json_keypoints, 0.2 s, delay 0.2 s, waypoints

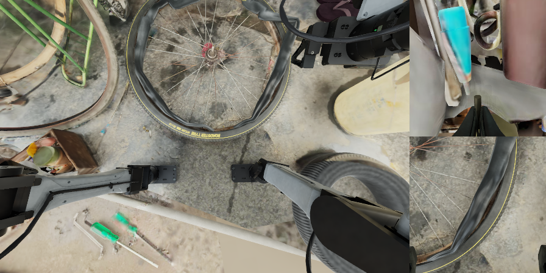R 274 -256 304, 45 -1 -89, -2 -100 0, 98. L 22 551 123, 2 1 -100, 81 59 2, 5. Camera 55 1 561, 17 -1 -98, -1 -100 1
{"right": {"points": [220.7, -255.8, 411.1, 275.3, -197.3, 303.9, 273.4, -315.5, 303.6]}, "left": {"points": [19.7, 550.2, 242.7, 32.1, 558.7, 123.0, 11.7, 543.7, 122.5]}}

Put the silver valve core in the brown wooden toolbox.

{"right": {"points": [220.6, -255.8, 411.1, 275.2, -197.2, 304.0, 273.3, -315.4, 303.6]}, "left": {"points": [19.1, 551.4, 240.5, 27.8, 556.2, 120.5, 11.8, 544.2, 120.5]}}
